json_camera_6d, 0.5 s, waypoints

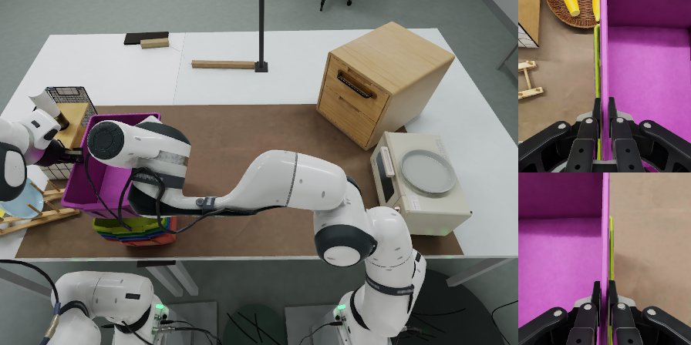R -306 -48 874, -12 3 99, 99 -1 12, 10. L -518 -35 863, 7 13 99, 99 -9 -6, 10. Camera 1078, 0 -56 -83
{"right": {"position": [-0.306, -0.048, 0.874], "rotation": [-0.018, -0.999, 0.029, 0.993, -0.015, 0.118], "gripper": 0.010}, "left": {"position": [-0.518, -0.035, 0.863], "rotation": [-0.078, -0.987, 0.140, 0.995, -0.087, -0.057], "gripper": 0.010}}

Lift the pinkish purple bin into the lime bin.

{"right": {"position": [-0.307, -0.049, 0.875], "rotation": [-0.006, -1.000, 0.029, 0.994, -0.002, 0.113], "gripper": 0.000}, "left": {"position": [-0.518, -0.037, 0.864], "rotation": [-0.094, -0.987, 0.134, 0.994, -0.099, -0.034], "gripper": 0.000}}
